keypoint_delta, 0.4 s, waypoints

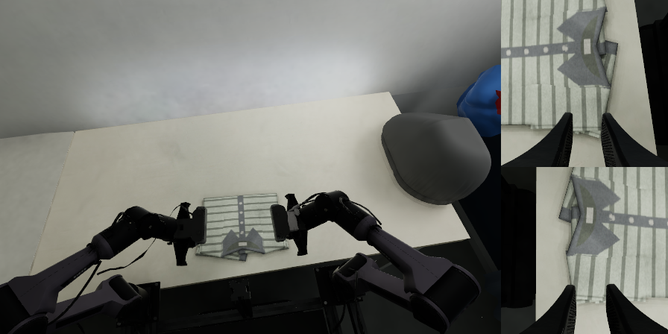R 76 793 261, -46 89 3, -14 -11 98, 22. L -156 796 244, 46 88 13, 3 13 -99, 22. Camera 968, -1 86 51, 100 2 0

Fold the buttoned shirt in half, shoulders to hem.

R501498498497499508499499499 L554526485474509524456522475
